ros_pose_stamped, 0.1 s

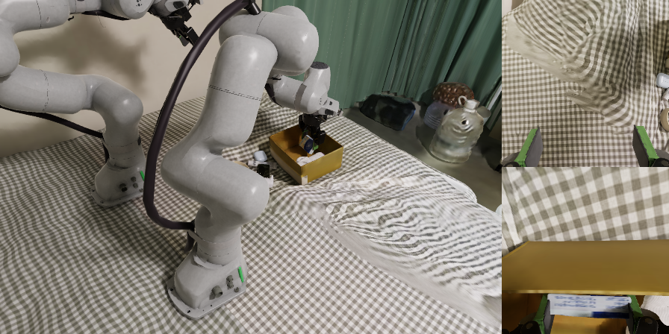R 611 -69 68, 13 7 -99, -25 -96 -10, 68. L 355 310 414, 51 1 -86, -4 -100 -4, 87. Camera -293 -703 808, 53 58 -63, 74 -68 -1
right_pose: {position: {x: 0.6109, y: -0.0690, z: 0.0679}, orientation: {x: -0.989, y: 0.127, z: -0.062, w: 0.042}}
right_gripper: {position: 0.0676}
left_pose: {position: {x: 0.3551, y: 0.3099, z: 0.4139}, orientation: {x: -0.964, y: 0.024, z: -0.263, w: 0.014}}
left_gripper: {position: 0.0873}

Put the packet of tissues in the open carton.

right_pose: {position: {x: 0.6188, y: -0.0710, z: 0.0542}, orientation: {x: -0.989, y: 0.128, z: -0.061, w: 0.043}}
right_gripper: {position: 0.0279}
